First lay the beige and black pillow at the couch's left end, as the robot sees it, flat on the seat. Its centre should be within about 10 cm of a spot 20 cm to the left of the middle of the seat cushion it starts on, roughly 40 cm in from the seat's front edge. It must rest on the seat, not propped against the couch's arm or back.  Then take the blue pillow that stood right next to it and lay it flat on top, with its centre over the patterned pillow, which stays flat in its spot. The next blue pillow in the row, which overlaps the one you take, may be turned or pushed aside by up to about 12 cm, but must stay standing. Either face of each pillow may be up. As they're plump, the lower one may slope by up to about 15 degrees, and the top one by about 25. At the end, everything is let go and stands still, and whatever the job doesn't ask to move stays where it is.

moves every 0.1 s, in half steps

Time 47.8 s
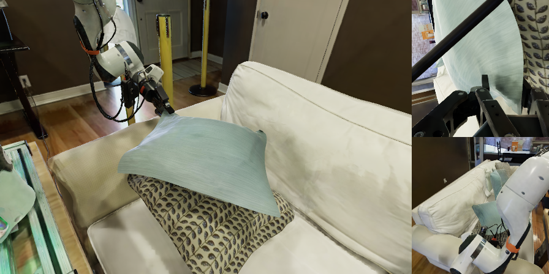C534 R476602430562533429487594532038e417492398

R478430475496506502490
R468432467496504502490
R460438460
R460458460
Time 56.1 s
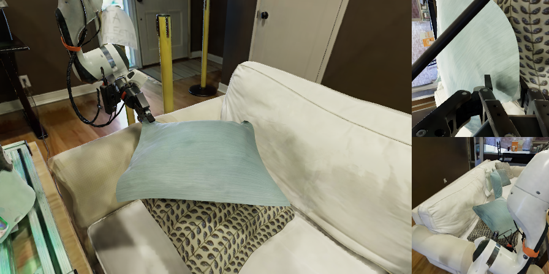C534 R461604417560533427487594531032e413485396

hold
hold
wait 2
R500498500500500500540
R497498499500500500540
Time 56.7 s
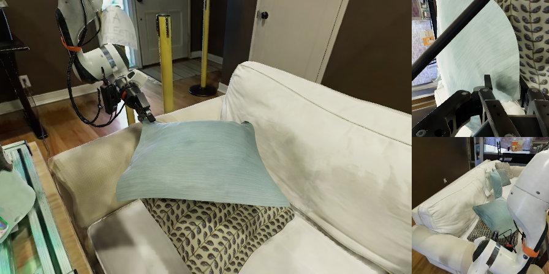C534 R461604417561532428487594531036e413485396

R497498499500500500540
R496500496500502500540
R494498496498502501540
R494498496498502501532
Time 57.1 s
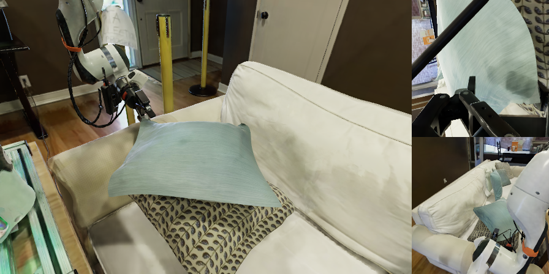C534 R462604417561532428487594531070e413485396

R492498497500502500523
R492498497500502500514
R492498497500502500506
R492498497
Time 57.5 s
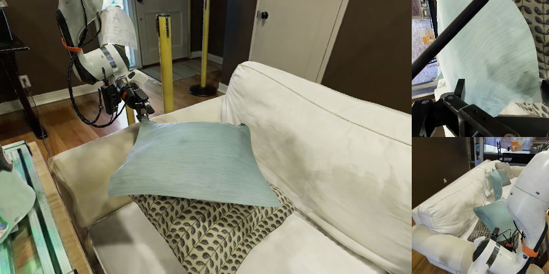C534 R461604417561532428487594531089e413485396

R492498497
R494498496
R494498496
R496496497
R496496497
R499496498
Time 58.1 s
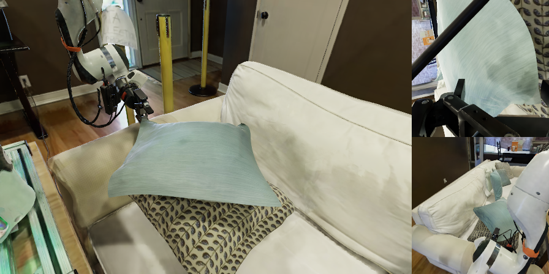C534 R461604417561532427487594531089e413485396

R499496498
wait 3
R482494522
R465490542
R452488560
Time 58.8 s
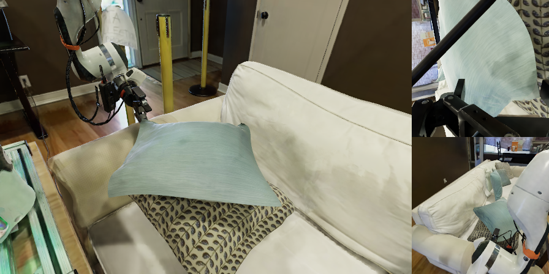C534 R458602420560533427487594532089e412485397

R444490571
R446488567
R454484564
R469454549
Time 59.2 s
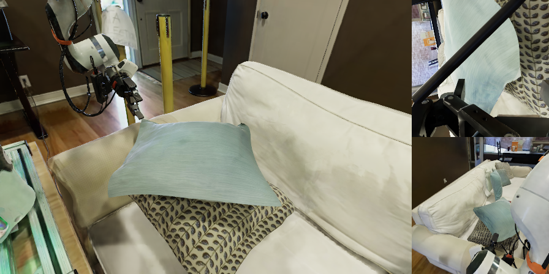C534 R449597429561533428488594533089e407487398

R481426538
R488398530
R492376524
R492364520
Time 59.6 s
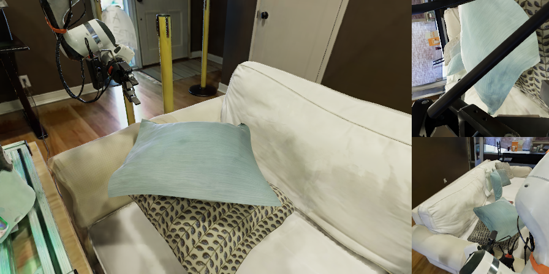C534 R447586433561531427489594531089e405484397

R490358516
R493402508
R498446501
R502484495
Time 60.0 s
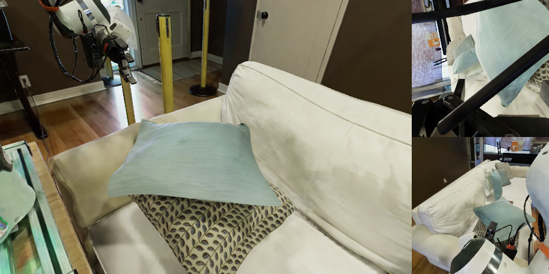C534 R445567437560533427488594533089e404475393

R506504490
R508508489
R507508492
R507506496
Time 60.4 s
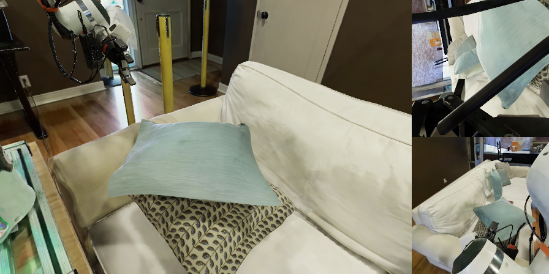C534 R444568435560532426488594531089e404475393

R507504501
R507502505
R507502505
R505500506
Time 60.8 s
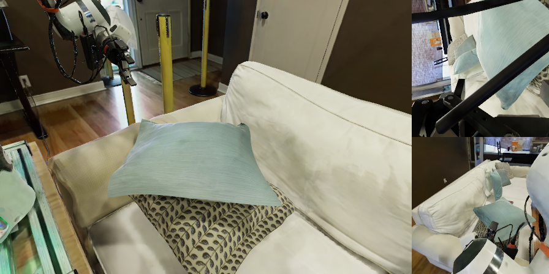C534 R445568435560532427487594531089e404475393

R504500504
R502498504
R501496502
R501496502
R501496502
hold
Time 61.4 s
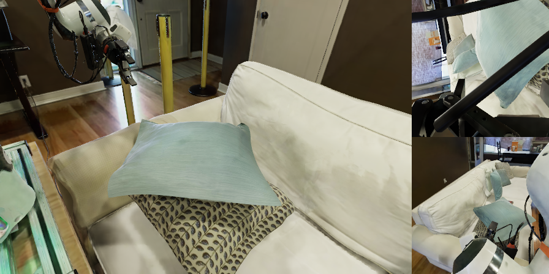C534 R445568436560533427487594531089e404475392

hold
hold
hold
hold
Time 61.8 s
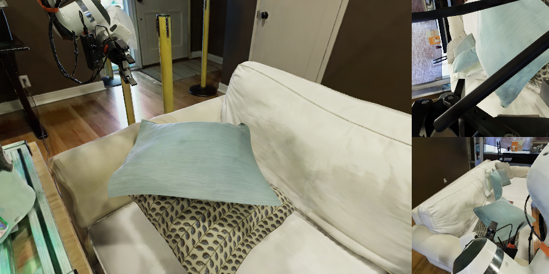C534 R445568436561532427487594531089e404474392

hold
hold
hold
hold
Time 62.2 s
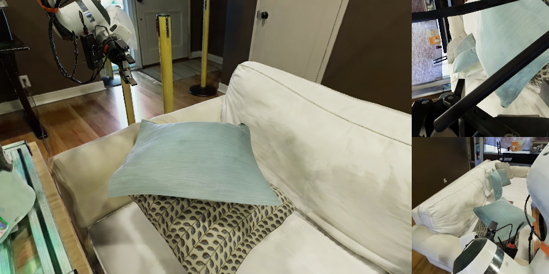C534 R445568435561532427487594531089e404474392

hold
hold
hold
hold
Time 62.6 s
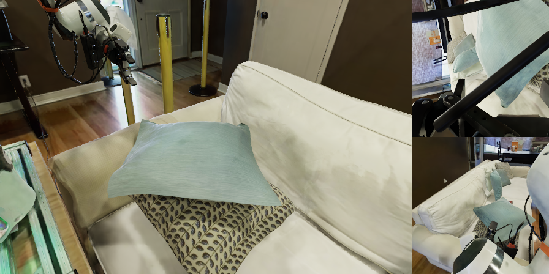C534 R445568435561532427487594531089e404474392

done
